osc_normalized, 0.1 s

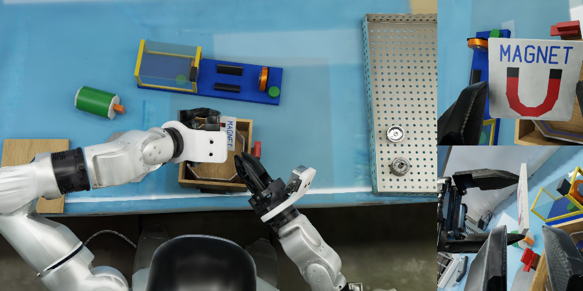R 250 -41 174, 75 66 3, 43 -46 -78, 23. L 292 7 177, 41 -59 -70, -89 -8 -45, 60. Camera 81 -17 955, 24 2 -97, 10 -99 0

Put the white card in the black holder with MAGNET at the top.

[0.022, 0.019, 0.005, 0.000, 0.000, 0.000, 0.43, 0.000, 0.000, 0.000, 0.000, 0.000, 0.000, -0.29]
